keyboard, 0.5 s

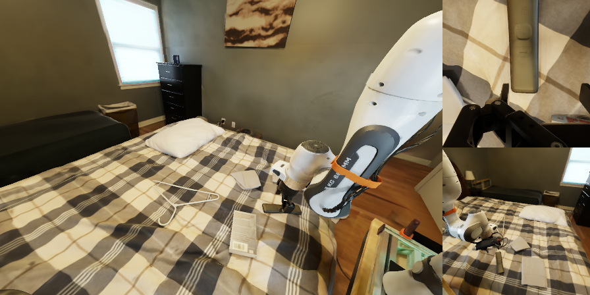R 298 535 428, 3 98 19, -7 19 -98, 80. Camera 641, 3 52 86, 100 -6 0

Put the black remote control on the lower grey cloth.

> d19 r3 w20 k5 q1 x1
